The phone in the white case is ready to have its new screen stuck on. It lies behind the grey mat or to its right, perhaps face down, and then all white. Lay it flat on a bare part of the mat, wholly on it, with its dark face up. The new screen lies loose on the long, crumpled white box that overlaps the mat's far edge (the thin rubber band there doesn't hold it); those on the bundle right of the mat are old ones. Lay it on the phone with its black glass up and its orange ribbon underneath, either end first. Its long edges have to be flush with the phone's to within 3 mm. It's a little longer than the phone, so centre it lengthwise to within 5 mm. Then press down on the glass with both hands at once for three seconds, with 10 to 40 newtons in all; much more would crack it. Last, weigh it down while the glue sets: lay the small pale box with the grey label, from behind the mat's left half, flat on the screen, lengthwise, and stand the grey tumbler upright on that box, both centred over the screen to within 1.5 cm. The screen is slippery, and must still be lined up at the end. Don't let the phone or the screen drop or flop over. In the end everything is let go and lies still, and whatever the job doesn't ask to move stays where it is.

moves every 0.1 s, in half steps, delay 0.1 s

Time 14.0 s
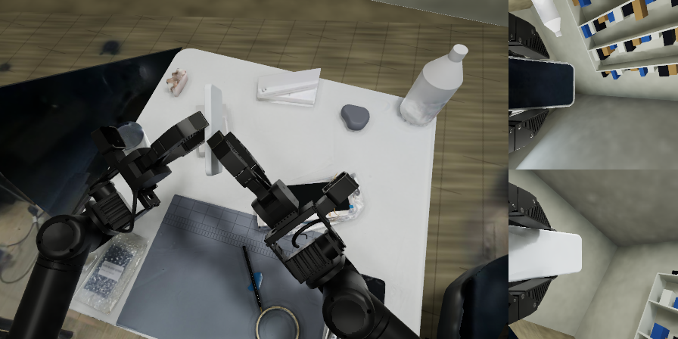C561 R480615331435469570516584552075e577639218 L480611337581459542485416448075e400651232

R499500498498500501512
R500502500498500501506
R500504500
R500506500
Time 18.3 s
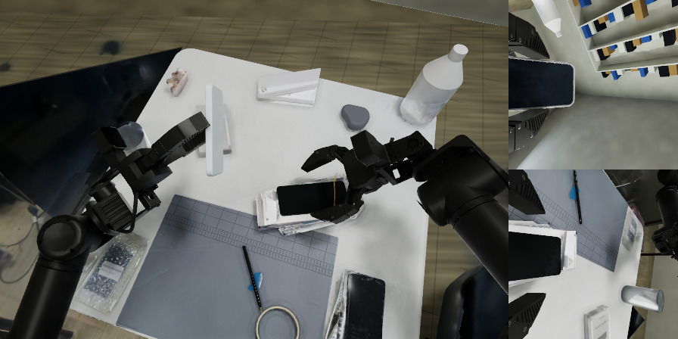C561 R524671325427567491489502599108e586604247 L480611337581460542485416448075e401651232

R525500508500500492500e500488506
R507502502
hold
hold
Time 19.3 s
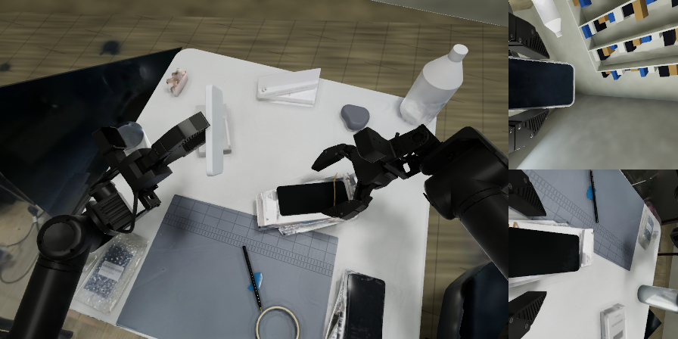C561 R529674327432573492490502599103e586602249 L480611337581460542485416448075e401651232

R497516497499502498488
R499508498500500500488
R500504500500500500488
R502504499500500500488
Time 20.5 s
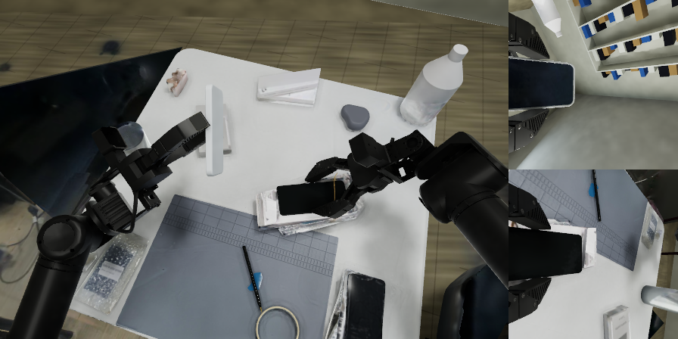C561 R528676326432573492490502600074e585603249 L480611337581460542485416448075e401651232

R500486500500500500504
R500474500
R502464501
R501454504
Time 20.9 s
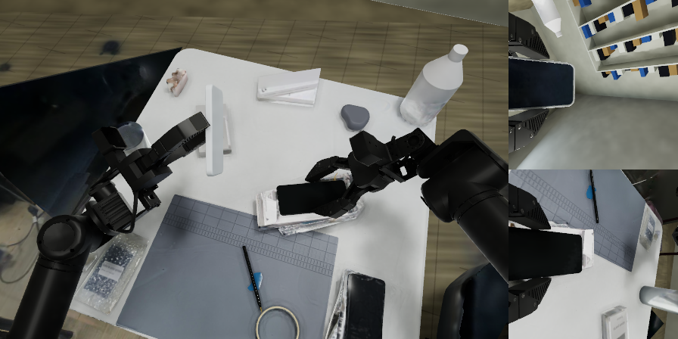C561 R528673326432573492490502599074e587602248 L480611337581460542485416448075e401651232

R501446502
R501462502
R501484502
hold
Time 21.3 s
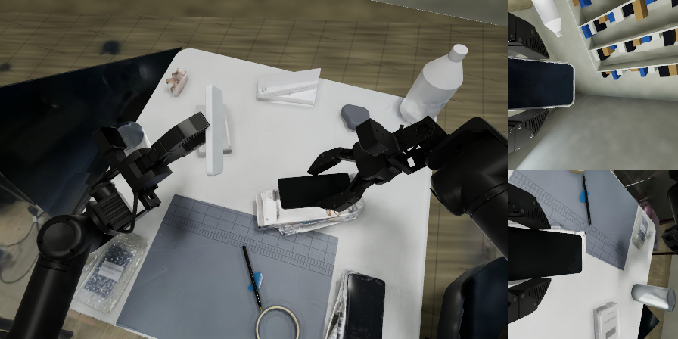C561 R528666326432573492490502600074e589598247 L480611337581460542485416448075e401651232

hold
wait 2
L507504494503502505490e493496504
L526516483507506519490e478490510
L550536464512512536490e459478517
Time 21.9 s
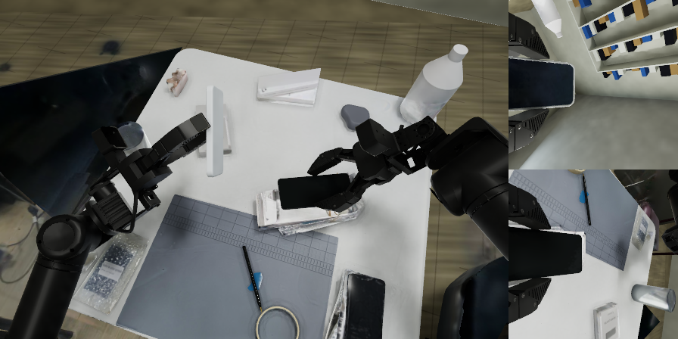C561 R528666326432573492490502600074e590598247 L481612336583462540487416447075e399650233

L567560442518518551490e441466526
L571588427521524563490e428454532
L560614415526526572490e421440538
L540634409532528578490e420428540
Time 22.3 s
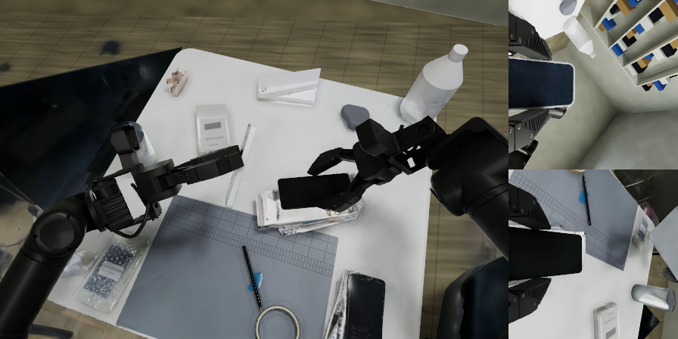C561 R528666326432573492490502600074e590598247 L494627324597493525512425435075e387642238

L510646406534532580490e423416544
L480650410536532579490e429408544
L451644420537532575490e437402542
L431628429535532569490e447400541
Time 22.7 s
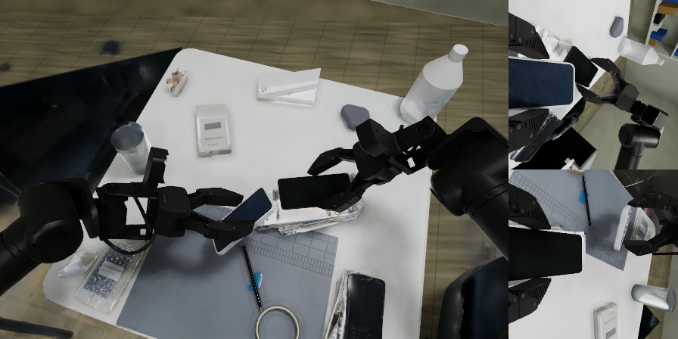C561 R528666326432573492490502600074e590598247 L493657307589545510531458414075e372625247

L419610445532530564490e460404538
L416586456529528554490e471412533
L426560470524524541490e480426524
L442542478517518531490e488444518
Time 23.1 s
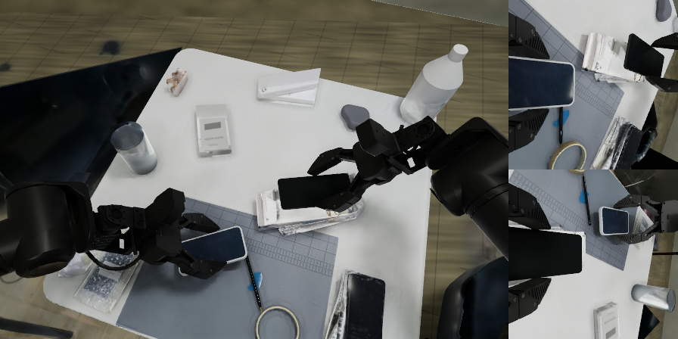C561 R528666326432573492490502600074e590598247 L477678297564576508522492403075e364607254

L463526487509510518490e494466510
L485508498506504507490e497484503
L497500503
hold
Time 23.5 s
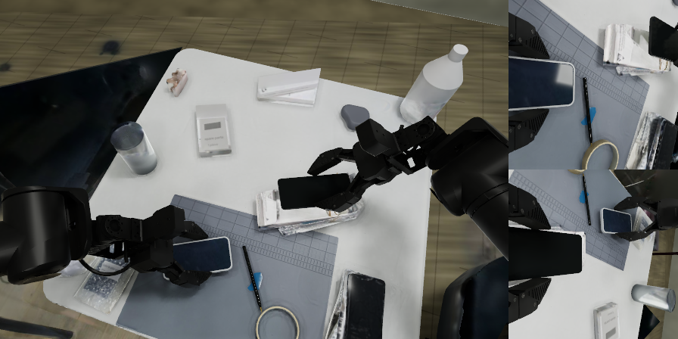C561 R528666326432573492490502600074e590598247 L470683294556583509516500401075e362600256

L499500504
L499500504
L499500504
L499500504
L499500504
L499500504
L499500504
hold
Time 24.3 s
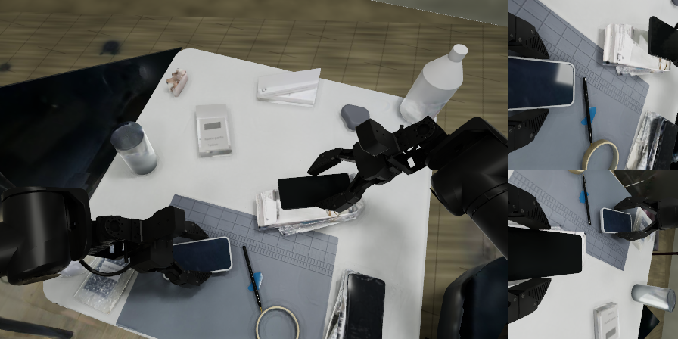C561 R528666326432573492490502600074e590598247 L470682295556583509516500401075e362600256

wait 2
L499504502
L501506502
L500508500
L499508498499500498490
L500508500
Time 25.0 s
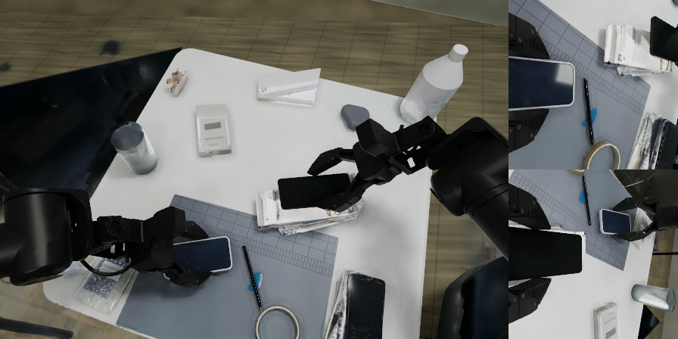C561 R528666326432573492490502600074e590598247 L471683295556582510516501401075e363601256

L498508499
L499508498
L501508498
L499510498
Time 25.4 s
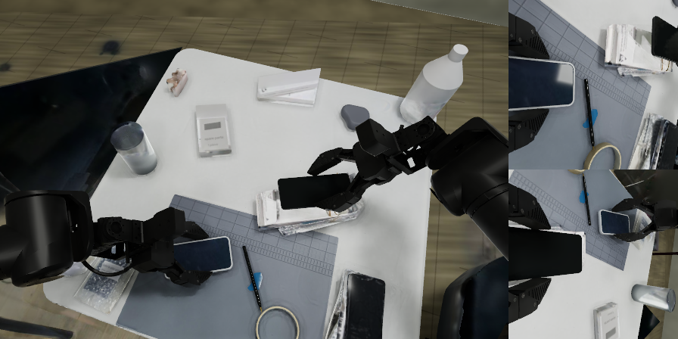C561 R528666326432573492490502600074e590598247 L470685295556582510516501401075e363602256

L499508498
L499508498
L501506498
L501504498
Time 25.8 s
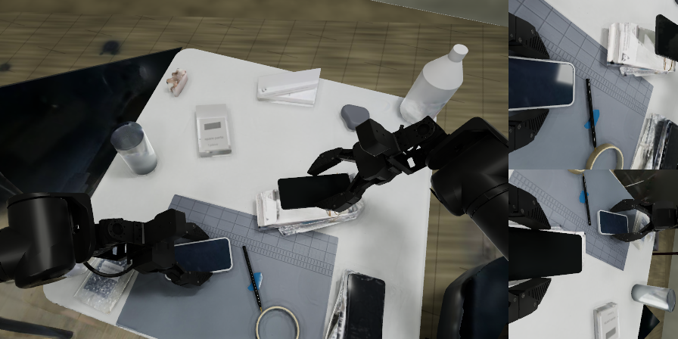C561 R528666326432573492490502600074e590598247 L470686295556582510517501401075e363603255

hold
hold
hold
L500500500500500500534
L500500500500500500534
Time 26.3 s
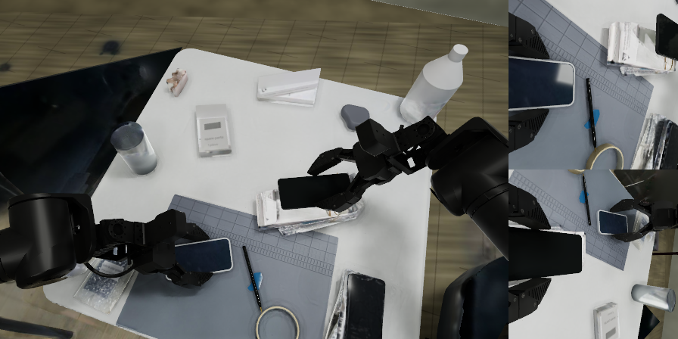C561 R528666326432573492490502600074e590598247 L471687295556582510517501401076e363603255

L500500500500500500531
L500500500500500500517
L491492498500500500506
L485486498
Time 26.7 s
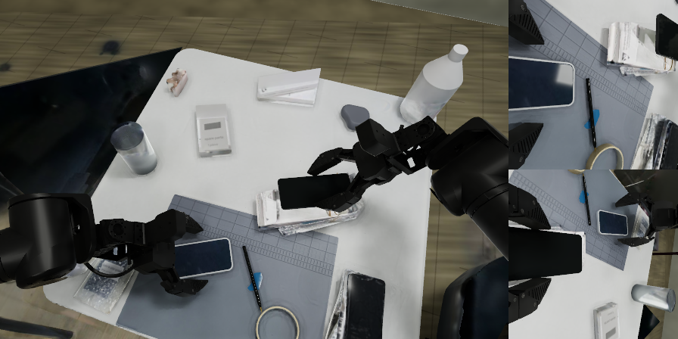C561 R528666326432573492490502600074e590598247 L470686295556582510517500401108e363602256

L479484497
L478484494
L478484494
L476488494
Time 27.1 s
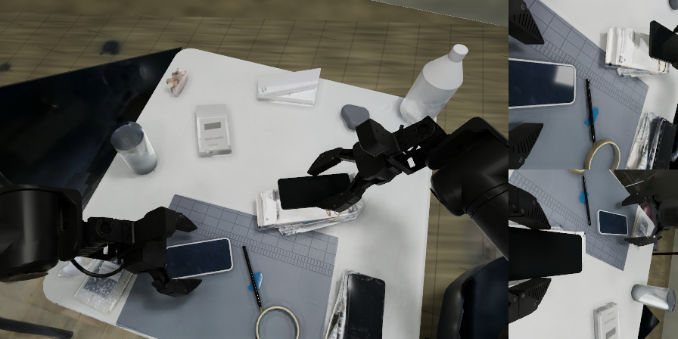C561 R528666326432573492490502600074e590598247 L468682295557581510517501401108e362586260

L474488495
L477484498
L479484497
L478482496
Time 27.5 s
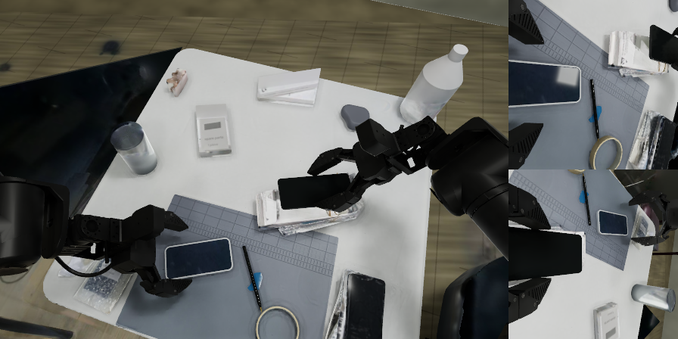C561 R528666326432573492490502600074e590598247 L463678294557582510516501401108e365570265

L485490498
L494498500
hold
hold
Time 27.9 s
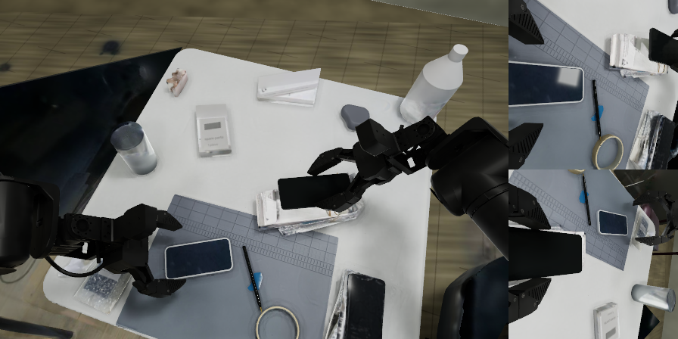C561 R528666326432573492490502600074e590598247 L461677294556582510516501401108e366565265

hold
R487502497e499500502
R450508491e497502503
R404516474501498502500e493506504
R366522449499494504500e491510505
R347526423499492502500e489512505
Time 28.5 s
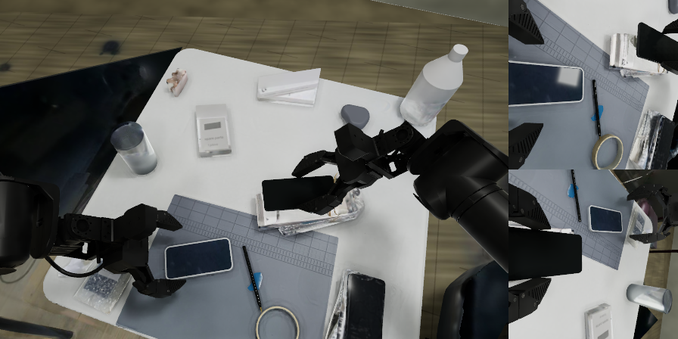C561 R515667324432573493491501600074e589598247 L461677293556582510516501401108e366565265

R348528404500490500500e489512505
R359526391500488500500e489512505
R383522391500490500500e490512503
R414516405499492498500e494510502
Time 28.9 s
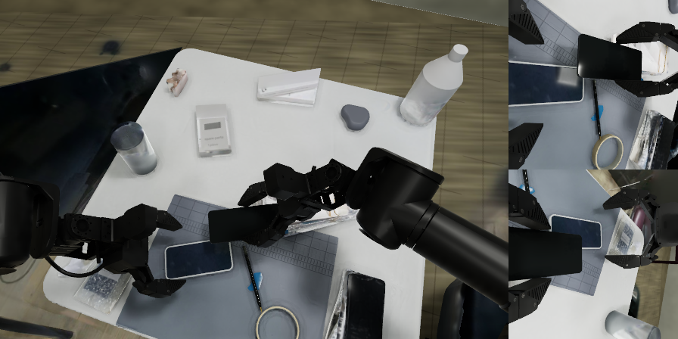C561 R487672307432573491487500599074e587600248 L461677293556582510516501401108e366565265

R451510434499494498500e496506501
R480506470e498504501
R495504491
R499504498
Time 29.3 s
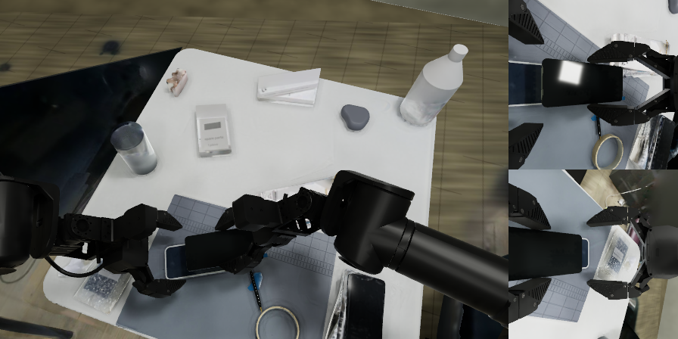C561 R478673296433573489484500599074e586601249 L461677293556582510516501401108e366565265

R499504498
R499504498
R499504498
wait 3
R489502499
R479502497
R473500493
R473500493
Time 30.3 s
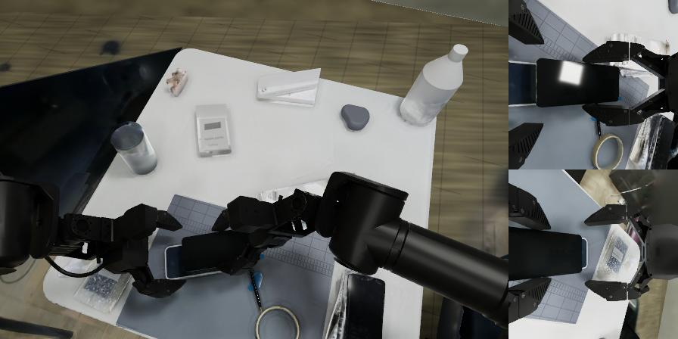C561 R476674296433574489484500599074e585602250 L461677293556582510516501401108e366565265

R473500493
R471500493
R473502493499502502500
R474504495
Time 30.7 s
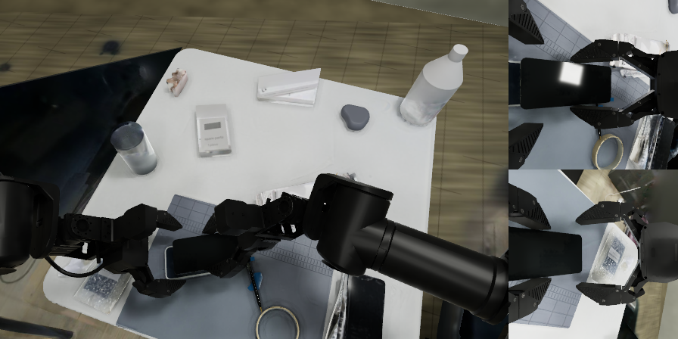C561 R471675295433573489484500599074e582603251 L461677293556582510516501401108e366565265

R476508494
R474510495
R478514496
R480518495
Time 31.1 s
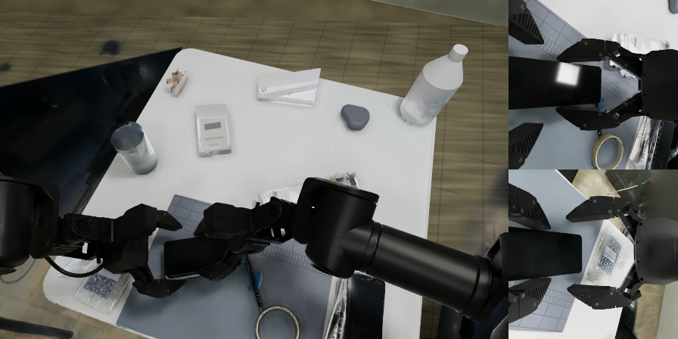C561 R466676294432573489485500599074e579605252 L461677293556582510516501401108e366565265

R487520497
R491518496
R496514499
R496508499
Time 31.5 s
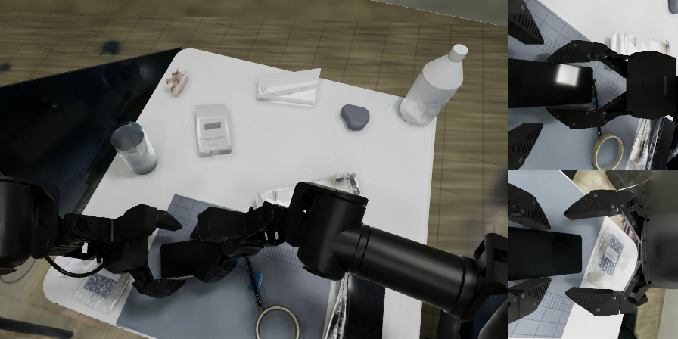C561 R463680293432573489485501599074e577607253 L461677293556582510516501401108e366565265

R498508501
R498510499
R498514499
R498512499
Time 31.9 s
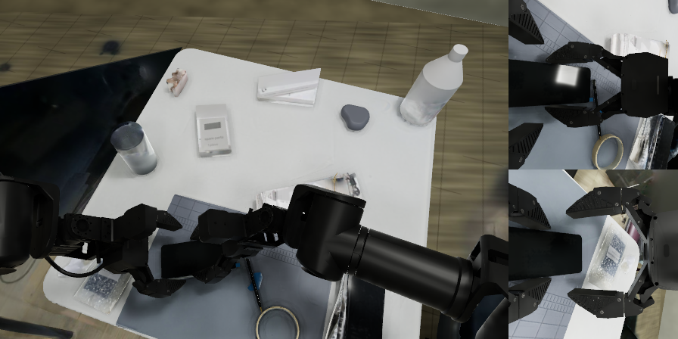C561 R463682293432573489485501599074e576608253 L461677293556582510516501401108e366565265

R498506501
hold
hold
hold
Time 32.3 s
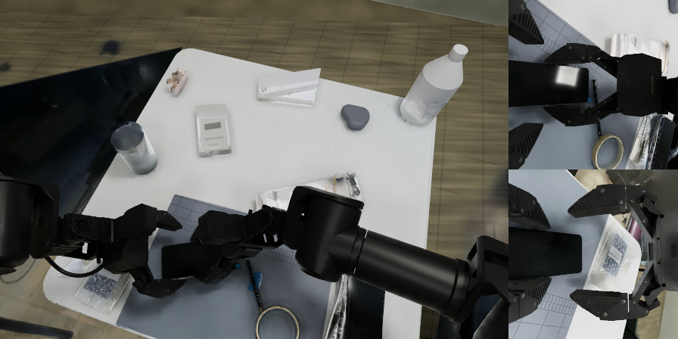C561 R463683293432573489485501599074e576608252 L461677293556582510516501401108e366565265

R500498500501500502517
R499500498500500500517
R502500499500500500514
R500500500500500500506
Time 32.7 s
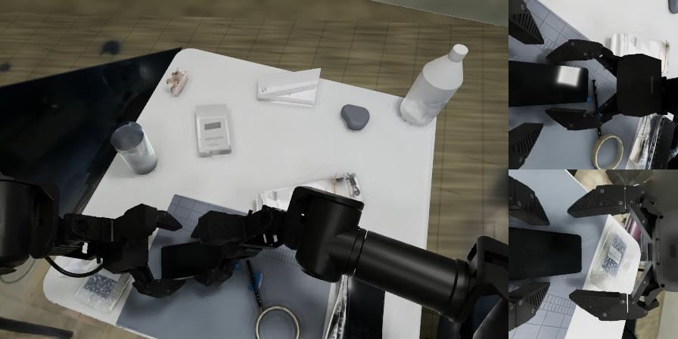C561 R463683293432573489485501599087e576608252 L461677293556582510516501401108e366565265

hold
hold
hold
hold
R506492500500500500517
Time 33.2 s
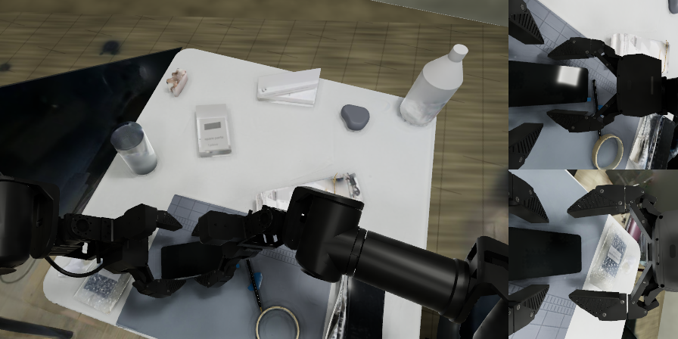C561 R463683293432573489485500599091e576608252 L461677293556582510516501401108e366565265

R511484501500500500517
R516472504500500500514
R520462505500500500506
R514474505
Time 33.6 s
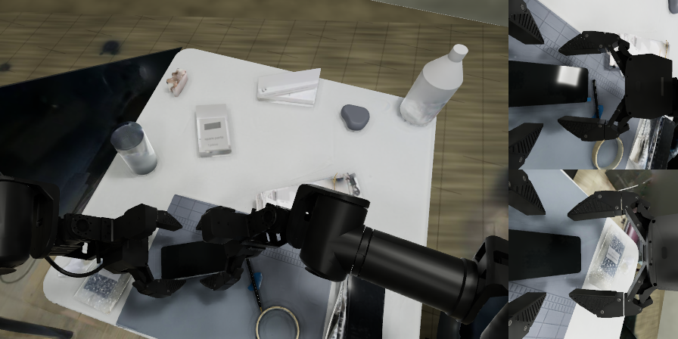C561 R465680293432572489485501599108e578607252 L461677293556582510516501401108e366565265

R505490505
hold
hold
R508500500501500498494 L498504499499500496460
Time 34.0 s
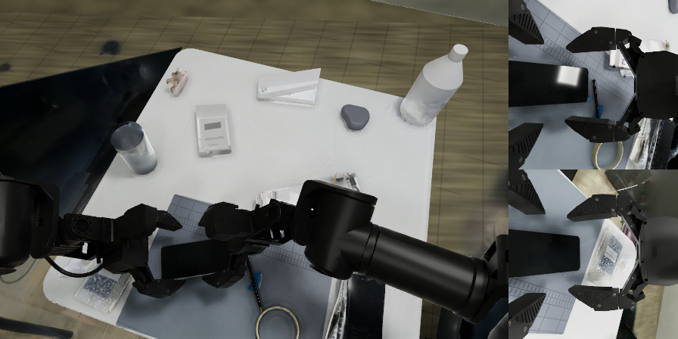C561 R466678294432572490485500599108e579605252 L461677293556582510516501401108e366565265

R515502500501500496494 L495506497500500494460
R519504503501500496488 L490508501501500496460
R520506505501500496488 L492508500501500496460
R513504503501500498488 L494506502501500498460
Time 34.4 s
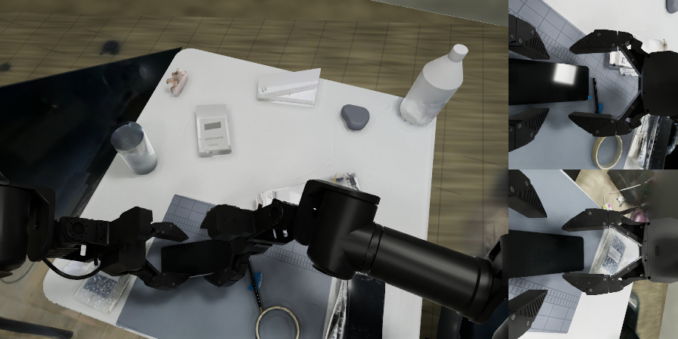C561 R468678294433574490485500599099e580605252 L460678293559580510516500401069e366565264

R511502501501500498488 L494506500499500498467
R513502501501500496488 L496504501501500496479
R513502503501500496488 L494504502501500496491
R513502503501500498488 L494506502
